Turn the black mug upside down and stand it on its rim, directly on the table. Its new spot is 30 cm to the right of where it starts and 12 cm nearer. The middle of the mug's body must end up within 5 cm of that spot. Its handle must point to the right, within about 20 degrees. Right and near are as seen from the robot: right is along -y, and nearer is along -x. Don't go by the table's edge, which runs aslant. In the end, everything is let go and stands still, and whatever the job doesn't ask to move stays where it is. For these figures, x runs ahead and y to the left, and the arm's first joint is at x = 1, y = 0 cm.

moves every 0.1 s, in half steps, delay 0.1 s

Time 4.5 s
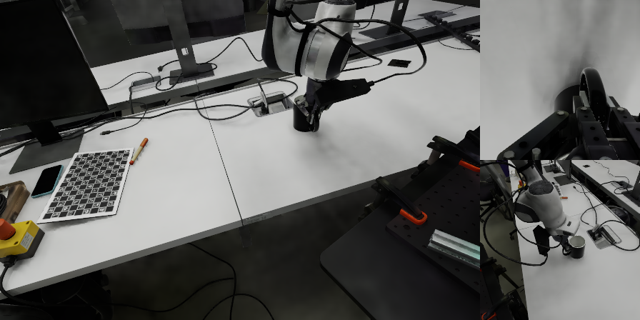C541 R541620425495598521404501473015e547469345

R500498500500500500485
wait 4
R500480498496500500490
R502462496494502500490
R507444491478508504490
R511430483464516507490
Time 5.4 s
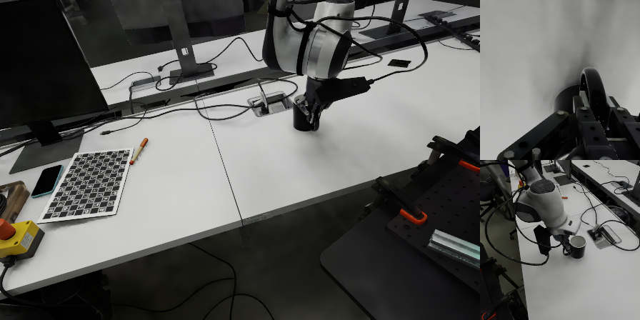C541 R541619426495598519404501472015e548468344

R518426474454520508490
R524426470450524508490
R528436470448526508490
R528444472446526506490
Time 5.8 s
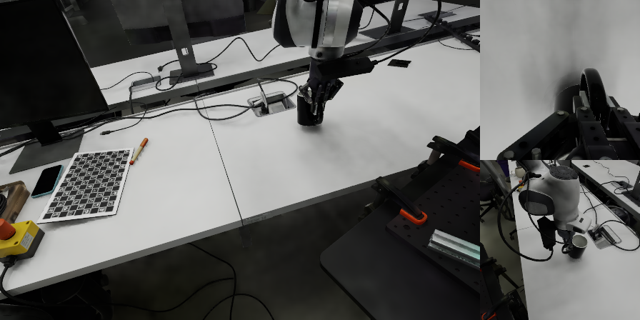C541 R544612424493600499402493480015e551465343

R532452477446526506490
R535456481446524504490
R539462487444524505490
R541468491444524503490
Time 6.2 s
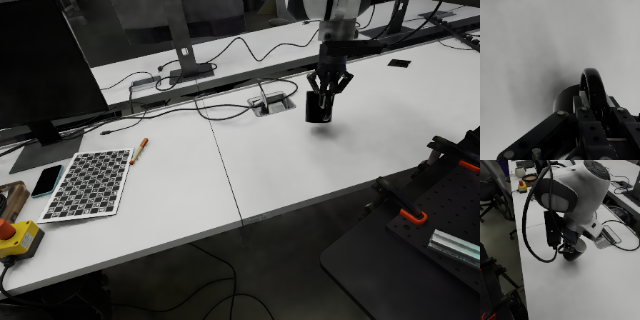C541 R550605419486595471401484495015e557464349

R544476494444522501490
R542480499444522499490
R538484501442520499490
R536486501442520499490
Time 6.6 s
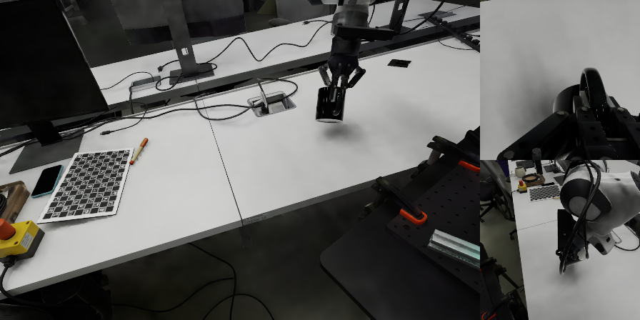C541 R557601418478584450403480511015e561470359

R535488505442520499490
R535488507440518497490
R533490511440518497490
R531490514440518499490
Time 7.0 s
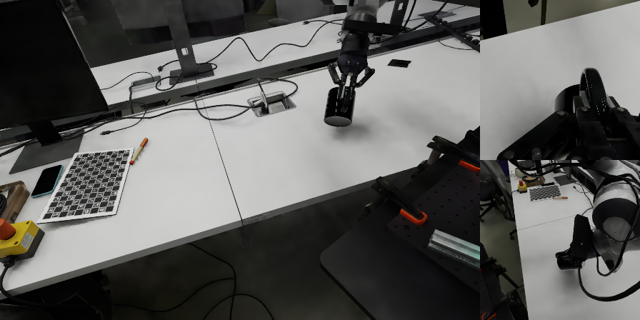C541 R563600419469567433405482526015e568482371

R527492516438516499490
R524494518438516499490
R516498521438518501490
R512502523438518501490
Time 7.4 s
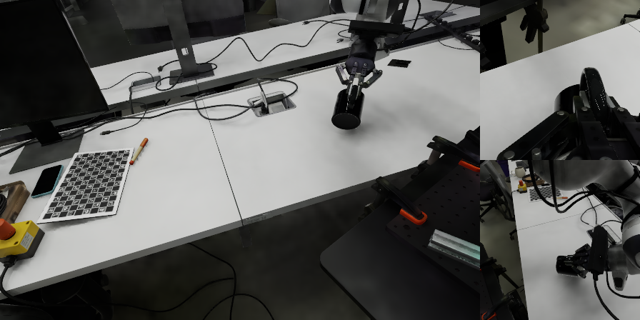C541 R568601420460546421409488539015e579499382

R508512521446512500490
R505518516454508500490
R503520510464502499490
R498512504472498498490
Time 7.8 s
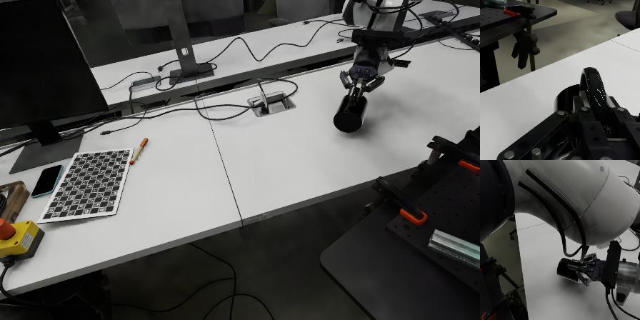C541 R570605424451528417413494549015e592518387

R494506500480496496490
R492500499486494495490
R490498497488494495490
R490500495490494495490
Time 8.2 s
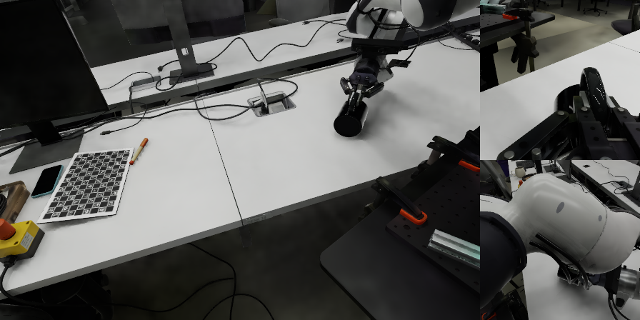C541 R570608424451524416413496550015e597529387

R492506495490496495490
R491506493492496495490
R491506493492498495490
R491506493492498495490
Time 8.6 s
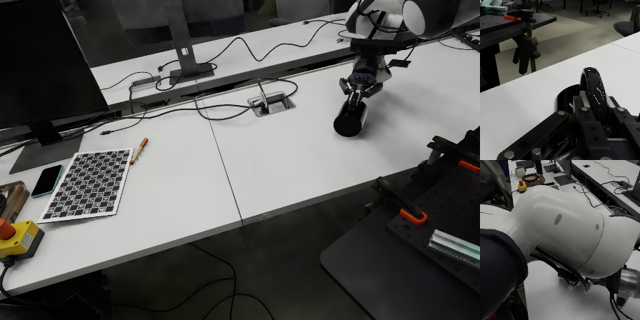C541 R570608425452523416413496549015e599532386

R491506493492498495490
R491506493492498495490
R491506491494498495490
R491504491494496495490e502514498
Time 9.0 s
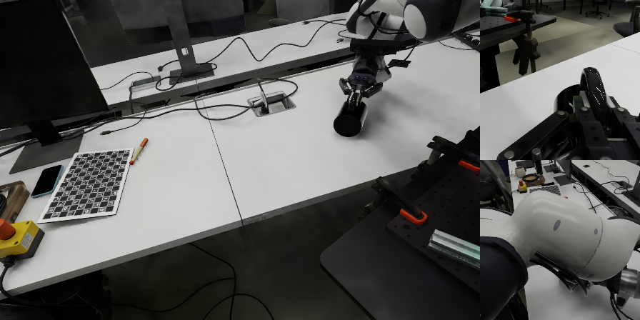C541 R570608425452522415413497549015e600534386

R493504491496496496490
R497504492496498496490
R502504496
R504504496
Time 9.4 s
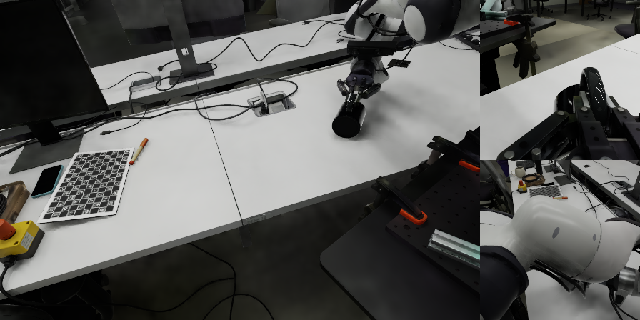C541 R569608424452521415413499549015e600536386

R504504496
R504504496
R504504498
R504504498
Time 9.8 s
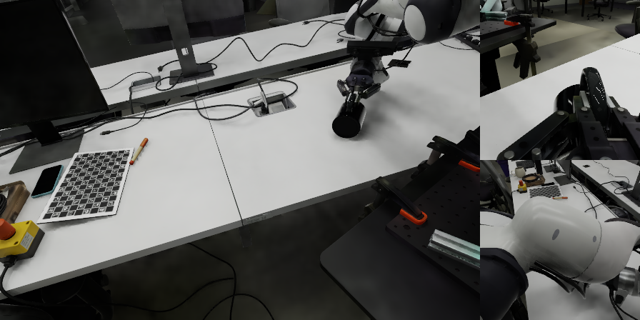C541 R569608424453521415412499548015e600536386

R504504498
R504504498
R504504498
R504504498
R502500500500500498540
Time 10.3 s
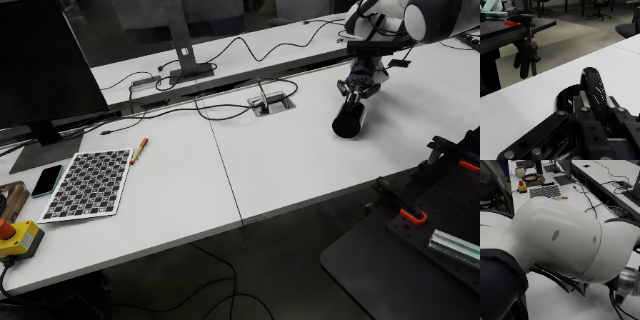C541 R569608424453521415412499548015e600536386

R500496500500500498540
R498490502506500498540
R495478506512500497540
R493476507522500494540
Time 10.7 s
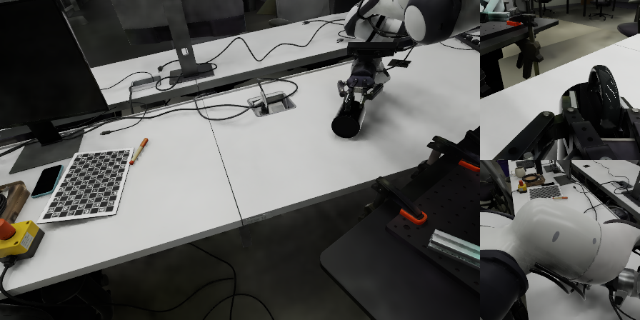C541 R570609423453522414412502548045e599533386

R492472505530498494537
R490464501538496493527
R489458493544496492518
R489454487550498492508
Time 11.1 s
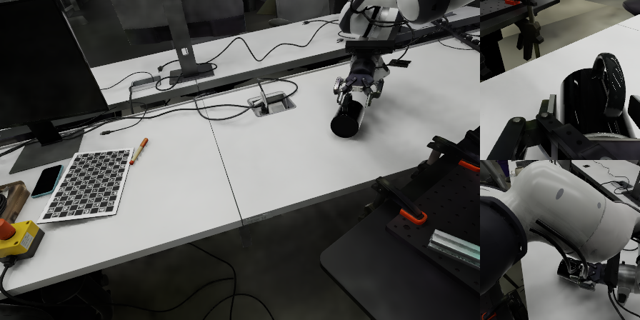C541 R570612426458539418411501546083e591520386

R488452479553500492500
R488452471556504493500
R487454461556508493500
R486458455556512495500
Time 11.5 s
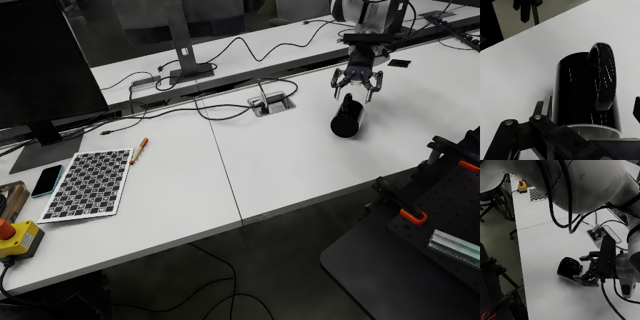C541 R570611429464563431410497544083e578499382

R484462453556514497500
R480464453556520499500
R480466453554524500500
R480466453552526498500
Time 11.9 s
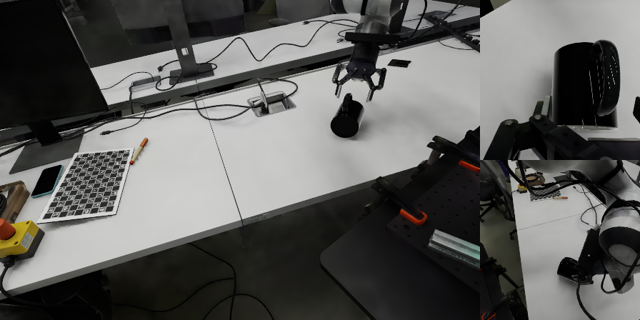C541 R570611429466582453413492548083e570480371

R482468453552528498500
R482468453550530496500e507380395
R484470455548532496500
R486468453546534494500
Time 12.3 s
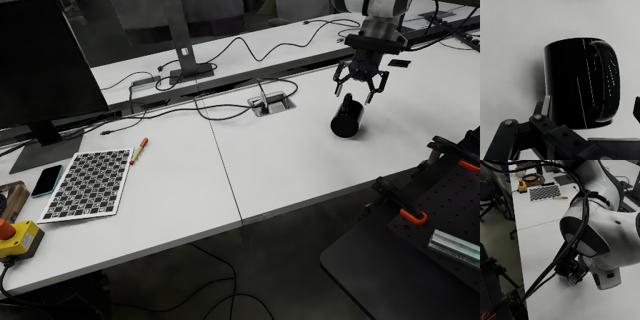C541 R569612429468593480419484557083e566468360

R486468455544534492500
R488470455541534489500
R490470455541534487500
R492474454539534483500
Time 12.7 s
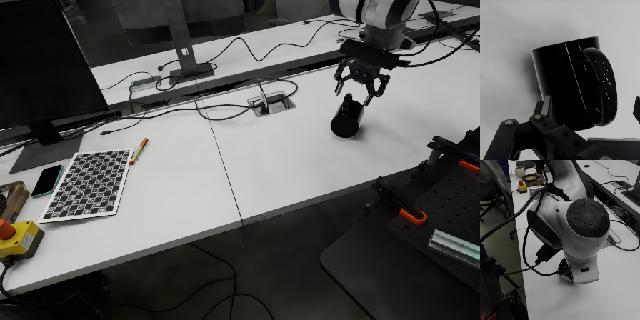C541 R568610429475597507429477567083e564461352

R498476454536532479500
R502478456532530473500
R505480459532528469500
R507482463529524465500
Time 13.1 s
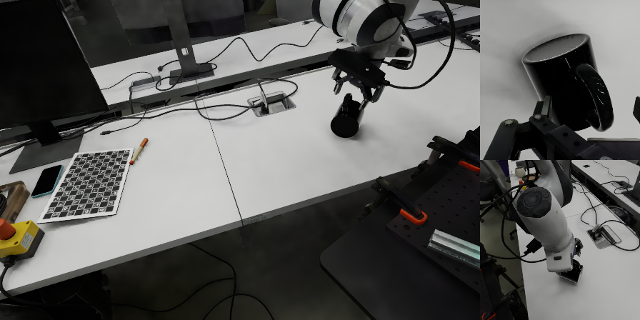C541 R566609426490595529439471574083e558460345

R511488467529522460500
R514494479528516454500
R517498487530512447500
R517500493529506443500
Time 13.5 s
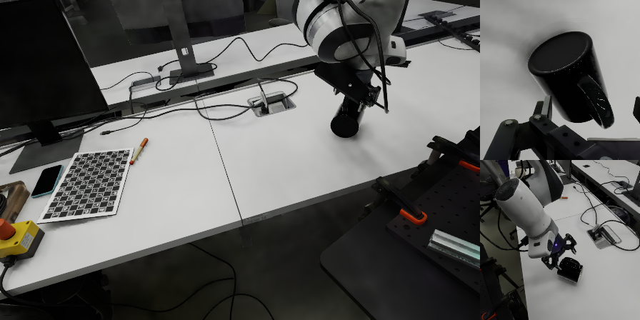C541 R565607423510590542442471576083e546467336

R520500494529502441500
R522500498531500441500
R524498500531498443500
R526494502534494445500
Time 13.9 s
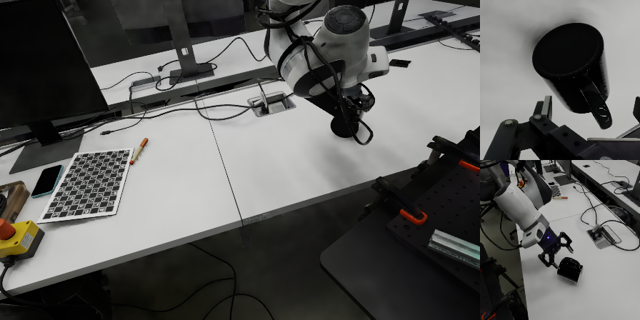C541 R565608422530580552435478572083e531481326

R524492504534492445500
R524490504534488447500
R520490504534486449500
R520490502534482451500
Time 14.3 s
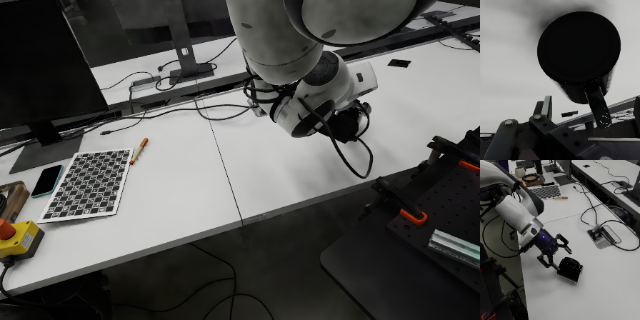C541 R566610422544563564425486565083e521502314

R518488503534480451500
R516486501534476453466
R514486501534474453466
R514482501527482466469
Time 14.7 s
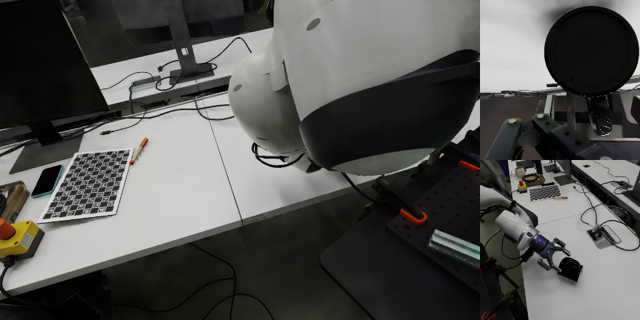C541 R566611422547540578415497553068e519525302

R512480501520488478480
R510474501513496489490e510538475
R508480499506500496500
R508480499
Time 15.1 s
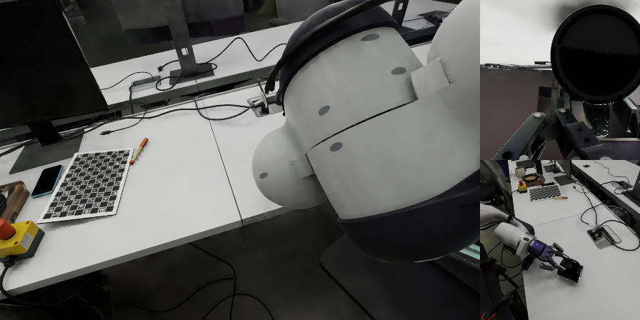C541 R567611423545529584412501547048e521537295

R508480497
R506482496
R505486494
R501492492
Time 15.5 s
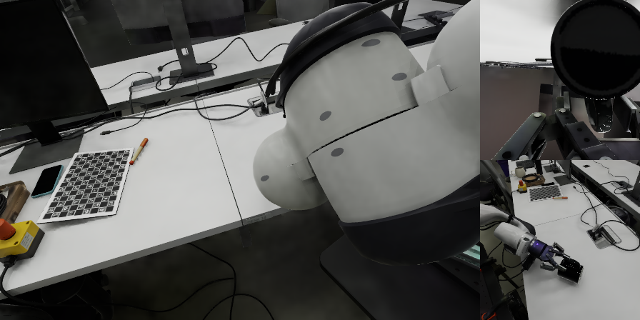C541 R568609423546528584412500548048e521538295

R499496492
R497496492
R497496492
R502496494
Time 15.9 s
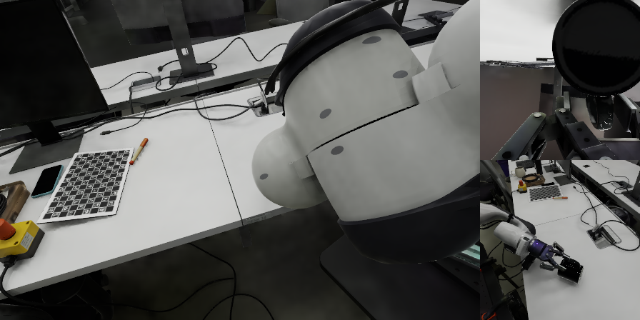C541 R567609423546529584412501548048e521537295

R504496496
R506498498
R506498498
hold
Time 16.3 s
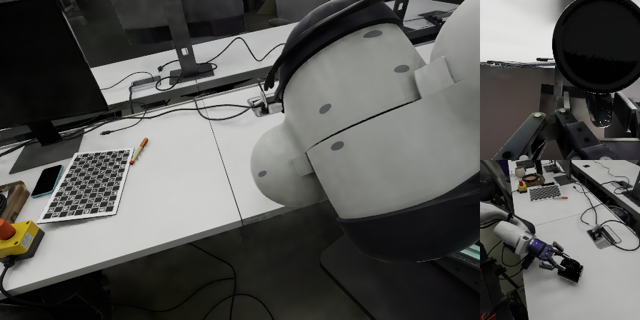C541 R568609422546529584412501548048e521536295

hold
hold
hold
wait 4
R500502500500500500460
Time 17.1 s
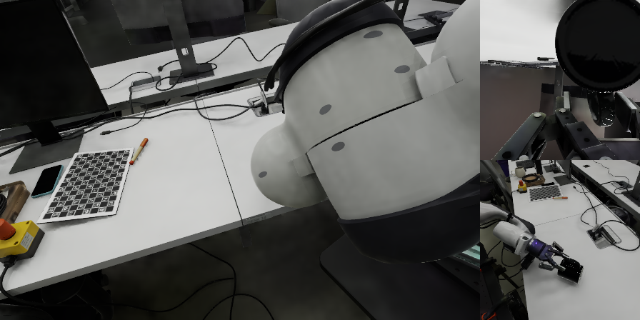C541 R568609422547529584412501548048e521536295

R498502500500500500460
R498502502500500500460
R498500502500500500466
R498500502500500500476
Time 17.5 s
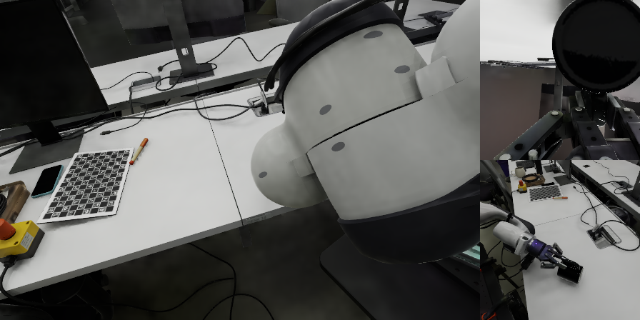C541 R568609422547529584412501548016e521536295

R498500502500500500485
R498500502500500500485
R498500502500500500485
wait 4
R502486502498502502490
R506472502
R530460504487504513490
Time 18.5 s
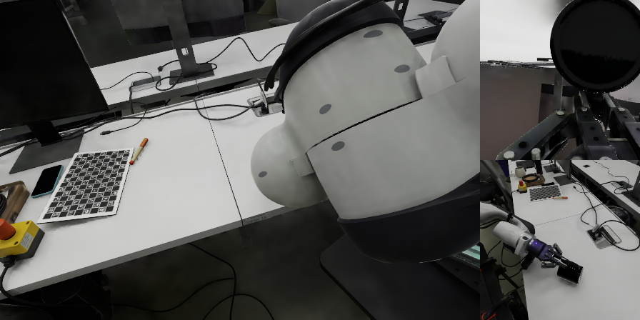C541 R568609422546529584412501548016e521535295

R555448506478508520490
R581442507470510529490
R597442504466512531490
R580450495474510524490
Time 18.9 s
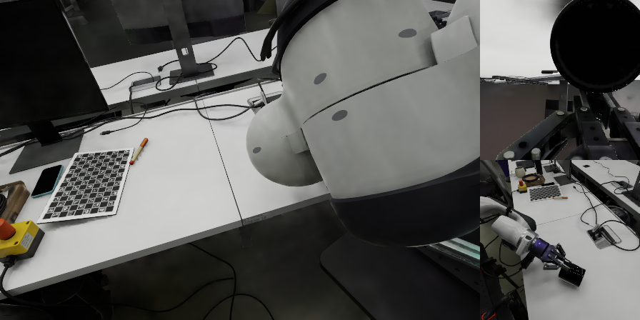C541 R576605425545545577415497552016e520527295

R580458495474508522490
R578466500472508522490
R569472504476506520490
R576470516476508522490e497430556
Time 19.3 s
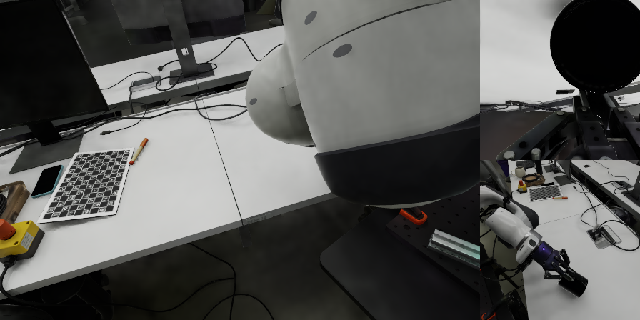C541 R586603426543558569417495556016e519519297

R580474524472508524490
R568474525476506524490
R571476534474506526490
R568478543474506528490
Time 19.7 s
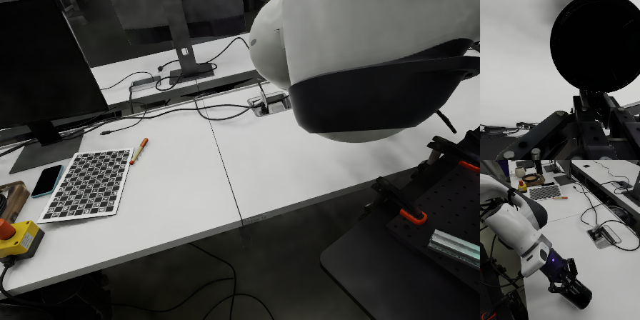C541 R598602429539572558421494561016e519512307

R553480540478504524490
R552482550476506526490
R547486560474506530490
R531486558480504526490
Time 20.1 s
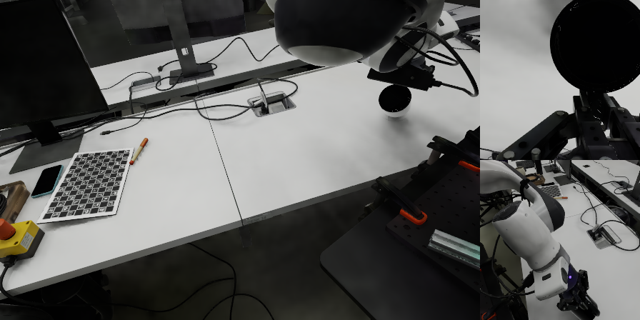C541 R610602434531585542424495565016e523502327

R532486572480508530490
R532490578477510532490
R517492565482508526490
R520492571480508528490
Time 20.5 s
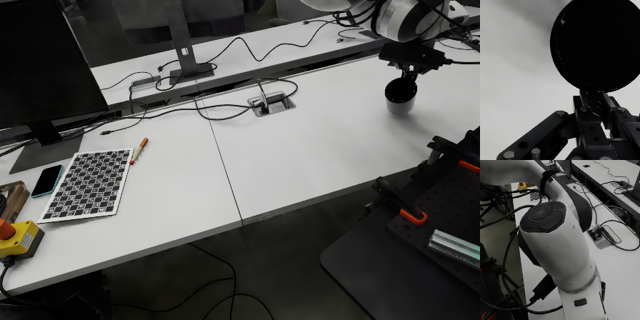C541 R617602441520594529428494569016e532496344

R520498575476510530490
R516504577469512535490
R521506583467514535490e608498616
R520508577465514537490e618506615
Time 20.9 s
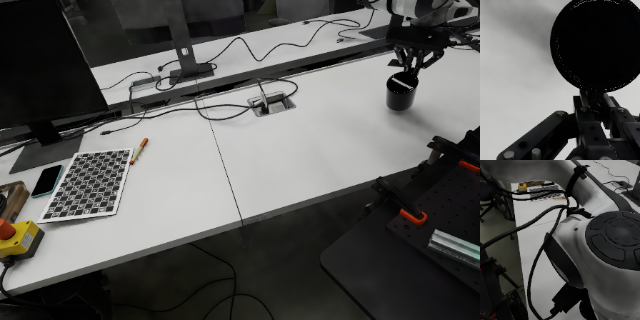C541 R622604449507599514432495573016e544494359

R514514571463514537490
R503524560461514537490
R496532552461514537490
R491542539466510529490
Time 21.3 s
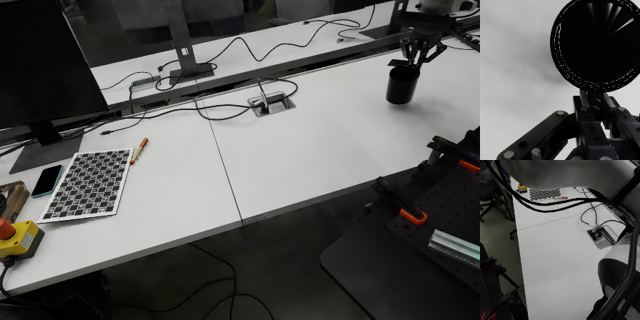C541 R626605457488599497438495578016e561495374

R490550527472508520490
R485556515475506512490
R479556508477504508490
R476544504480502504490
